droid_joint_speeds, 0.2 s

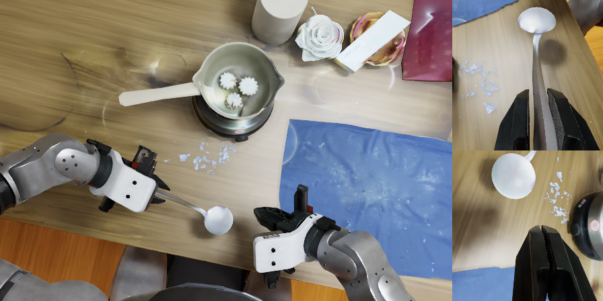R joints -6 -62 27 -46 -9 15 46, 170 -54 90, 21 67 -71, 84 25 49, 0. L joints -44 85 -71 -16 -31 -17 -44, 168 96 77, -9 -74 -66, -97 22 -12, 13. Camera 141 33 870, 14 -2 -99, 21 -98 5

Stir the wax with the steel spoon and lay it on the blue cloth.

[0.04, -0.02, -0.04, 0.00, 0.00, -0.04, -0.02, 1.00, -0.08, 0.07, 0.04, -0.10, 0.02, 0.06, -0.06, 1.00]
